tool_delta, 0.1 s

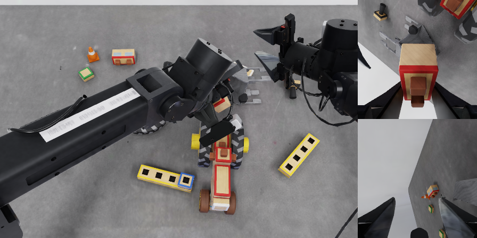R 180 508 497, -61 33 72, 22 94 -25, 51. L 73 523 386, 37 71 60, -78 59 -22, 31. Camera 716, 1 86 51, 100 -1 0

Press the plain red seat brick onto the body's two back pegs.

R500500500500500500501 L516501499487501519469
